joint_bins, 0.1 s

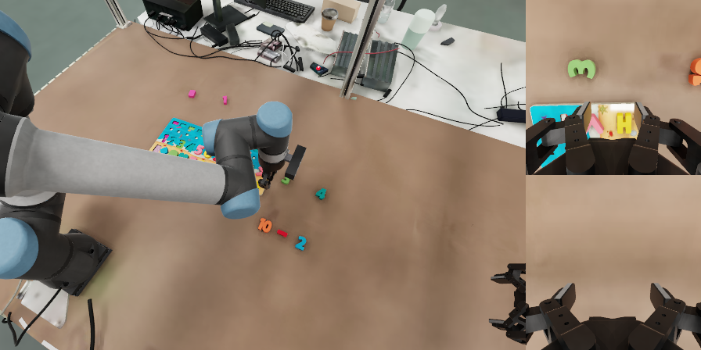R joints -190 -103 130 -118 -90 79, 373 -463 159, 0 1 -100, -100 -1 0, 85. L joints -233 -62 100 -128 -90 34, 471 127 69, 0 1 -100, -100 -4 0, 49. Camera 156 -2 760, 40 20 -89, 44 -90 0

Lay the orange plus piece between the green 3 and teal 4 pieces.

128 128 128 128 128 128 255 131 122 139 123 128 131 148
